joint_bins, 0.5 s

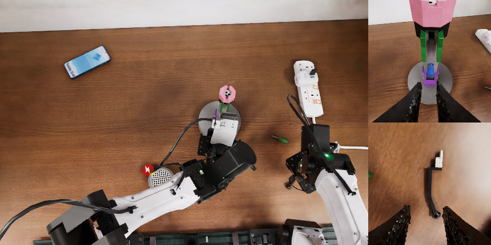R joints -9 65 35 -52 12 56, 180 -311 64, 11 -22 -97, -91 -42 0, 39. L joints -63 97 57 -2 -43 -31, 300 -78 157, 85 -18 -49, -21 -98 -1, 22. Camera 33 24 906, 35 0 -94, -4 -100 -1

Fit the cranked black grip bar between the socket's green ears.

128 128 128 128 129 129 104 128 128 128 128 128 128 59
